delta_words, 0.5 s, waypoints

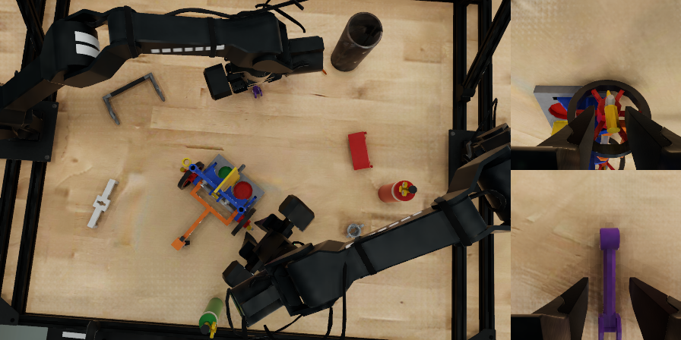R -8 731 289, -8 97 24, 94 -1 33, 28. L -4 701 -29, -38 87 32, -65 -1 -76, 20. Camera 756, 0 99 12, 100 0 0

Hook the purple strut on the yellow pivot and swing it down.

R left 1 down 9 away 3 tipaway 0 close 4 L tipaway 0 open 1
